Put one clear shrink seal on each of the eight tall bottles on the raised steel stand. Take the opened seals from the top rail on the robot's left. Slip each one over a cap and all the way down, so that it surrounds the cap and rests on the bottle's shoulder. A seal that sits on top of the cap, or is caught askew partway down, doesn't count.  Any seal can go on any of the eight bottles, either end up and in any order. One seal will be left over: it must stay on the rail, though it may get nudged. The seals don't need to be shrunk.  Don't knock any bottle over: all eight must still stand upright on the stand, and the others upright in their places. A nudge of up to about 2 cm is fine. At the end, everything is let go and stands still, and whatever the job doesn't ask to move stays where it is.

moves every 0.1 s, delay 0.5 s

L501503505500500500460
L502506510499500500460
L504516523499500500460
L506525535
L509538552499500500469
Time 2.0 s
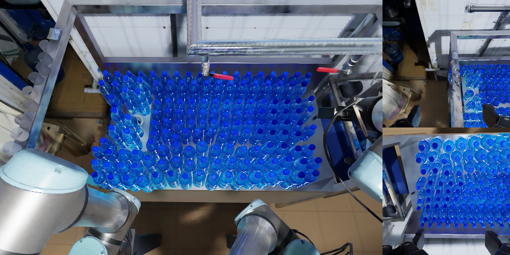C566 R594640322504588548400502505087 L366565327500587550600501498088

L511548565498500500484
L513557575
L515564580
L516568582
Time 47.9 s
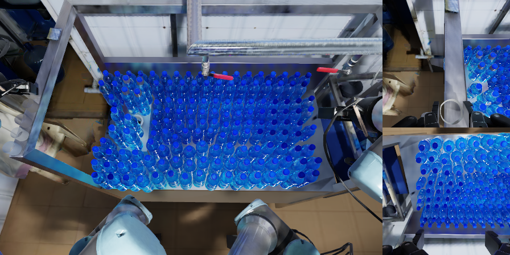C566 R594640322504588548400502505087 L376646345500590544600500499036

L505473503
L509459507500498500490
L528458517500493500490
L545461525500488500490
L564483532500482500490
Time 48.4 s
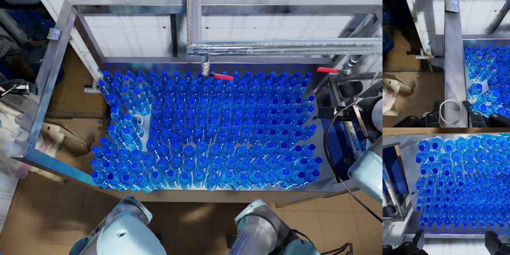C566 R594640322504588548400502505087 L376646345500590544600500499035

L578503536500477500490
L582531535500474500490
L583553533501472500490
L575574529501472500490
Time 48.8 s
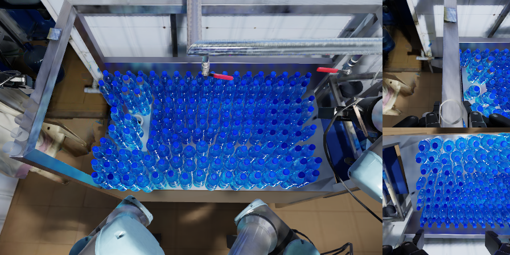C566 R594640322504588548400502505087 L379638347499590544600500501035

L567587525501472500490
L554598522501472500490
L544605519500473500490
L530611517500473500490
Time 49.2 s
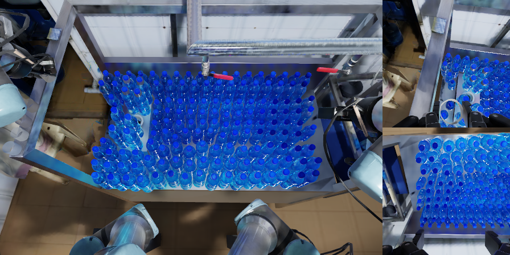C566 R594640322504588548400502505087 L395637355491590543598501518035

L519614516500474500490
L505613516500475500490
L493611515500476500490
L485599513500480500490
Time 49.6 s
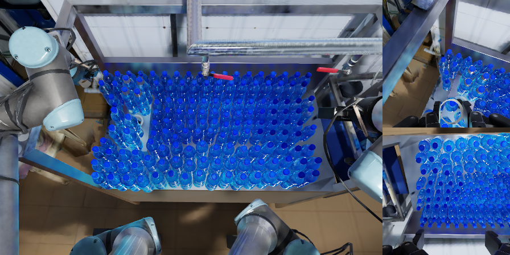C566 R594640322504588548400502505087 L411657361482590540591500541035

L481587511500484500490
L484567508500489500490
L487550505500493500490
L492533503500496500490
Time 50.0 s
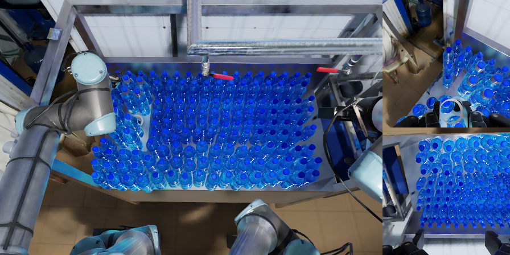C566 R594640322504588548400502505087 L416683366473590535580500560035

L495520501
L498511501
L499506500
L500503500
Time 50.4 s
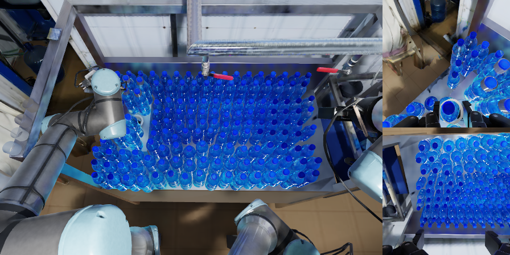C566 R594640322504588548400502505087 L412704369469590531571500571035

L500502500
hold
hold
hold
